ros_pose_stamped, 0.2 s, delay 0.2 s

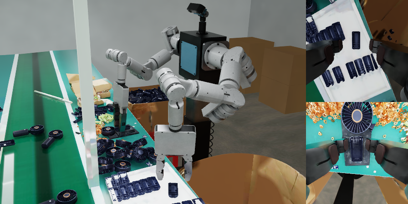R 518 -55 40, 9 1 -100, 8 -100 0, 70. L 462 665 114, -13 -30 -95, -91 42 -1, 101. Camera 949 1736 879, -32 -88 -34, -94 34 0
right_pose: {position: {x: 0.5184, y: -0.0549, z: 0.0403}, orientation: {x: -0.998, y: -0.040, z: -0.043, w: 0.002}}
right_gripper: {position: 0.0700}
left_pose: {position: {x: 0.4619, y: 0.6648, z: 0.1139}, orientation: {x: 0.531, y: -0.831, z: 0.094, w: 0.136}}
left_gripper: {position: 0.1015}

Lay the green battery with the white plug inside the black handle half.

right_pose: {position: {x: 0.5062, y: -0.0836, z: 0.0672}, orientation: {x: -0.998, y: -0.045, z: -0.039, w: 0.000}}
right_gripper: {position: 0.0613}
left_pose: {position: {x: 0.4619, y: 0.6647, z: 0.1138}, orientation: {x: 0.531, y: -0.831, z: 0.094, w: 0.136}}
left_gripper: {position: 0.1014}
